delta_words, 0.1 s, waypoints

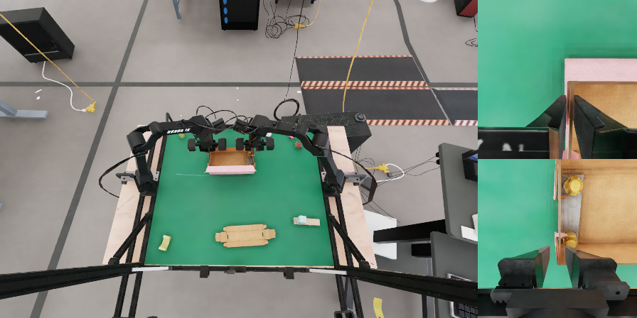R 71 964 486, -1 100 0, -100 -1 -1, 20. L -161 963 482, 0 100 0, 100 0 2, 5. Camera 1027, -1 91 41, 100 1 0

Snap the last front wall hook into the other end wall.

R right 2 up 26 near 1 tipaway 0 open 2 L right 0 tipaway 0 close 5
